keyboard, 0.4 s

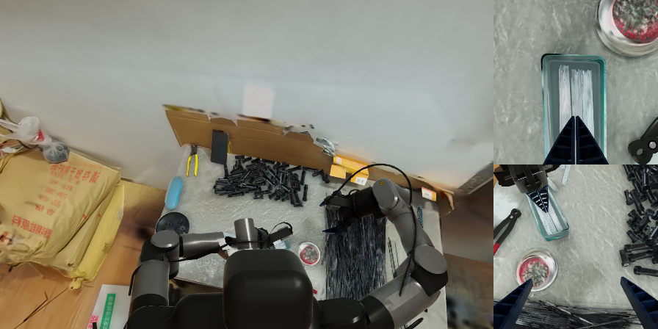R 311 1141 417, -59 81 0, 0 0 100, 98. L 120 1272 341, 40 90 18, 40 0 -91, 1. Camera 1313, 1 87 49, 100 -2 0

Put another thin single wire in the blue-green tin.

L> f5 z13
